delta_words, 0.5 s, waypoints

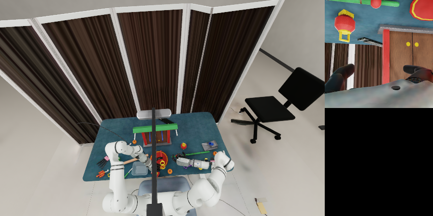R 100 1090 466, -21 44 87, -97 2 -24, 80, tips -1 83 130, -8 151 138, -14 82 80, -29 82 69, -48 84 66. L -43 1105 415, 79 16 59, 3 95 -30, 65, tips -2 85 124, 12 141 140, 14 82 76, 29 81 63, 47 85 58. Camera 1255, -3 73 69, 100 4 0

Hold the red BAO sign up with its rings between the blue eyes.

R left 43 down 21 away 2 tipaway 21 ccw 20 tipright 20 open 6t500501499i500499500 L tipaway 0 close 45t500499501i500500500
